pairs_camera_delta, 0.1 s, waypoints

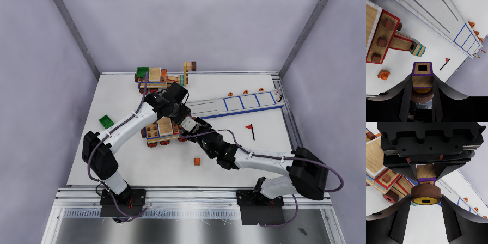R 46 8 885, -49 -61 62, 66 -72 -19, 51. L 14 -24 898, 25 3 97, 59 -80 -13, 31. Camera 960, -2 -51 -86

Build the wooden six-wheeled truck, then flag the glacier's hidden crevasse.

R: position x=-3 y=-7 z=+0 rotation rx=+4.2 ry=-10.3 rz=-11.1 grip=-41 | L: position x=+13 y=+17 z=-6 rotation rx=-3.4 ry=+3.9 rz=+1.9 grip=-31
